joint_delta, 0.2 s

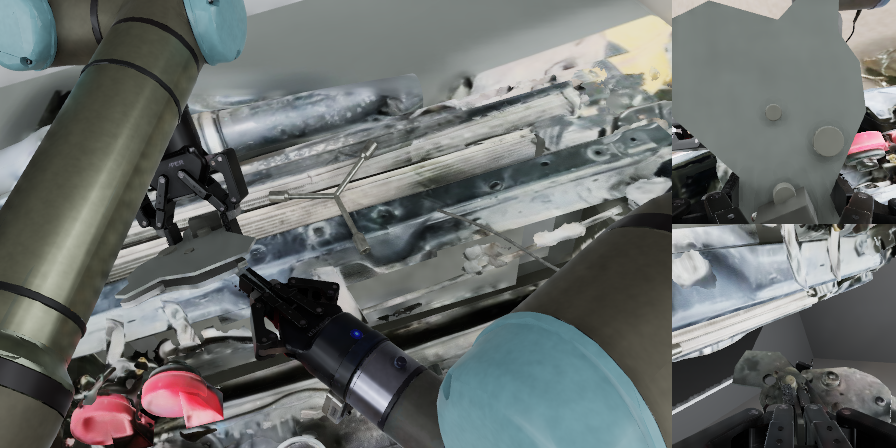R joints 113 -66 138 -257 -79 21, 429 82 251, 82 57 8, -56 76 33, 6. L joints 63 -67 61 -56 -107 -2, 492 121 269, -54 -5 -84, 26 94 -22, 72. Camera 12 1 794, 65 -5 -76, -25 -96 -16

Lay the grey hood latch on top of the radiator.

R500500500500501500494 L500500500500500500460
